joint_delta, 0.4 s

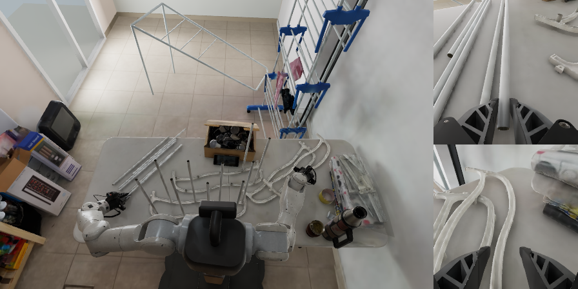R joints -76 -69 104 -72 31 30 -27, 518 -553 75, 62 -56 -55, -67 -74 0, 36. L joints 100 -19 -63 -45 -63 -27 -58, 312 544 35, 66 -47 -59, -58 -82 1, 12. Camera -193 -2 1379, 56 2 -83, 6 -100 1

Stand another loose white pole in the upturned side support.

R500500500500500500500501 L762746506328212408556488
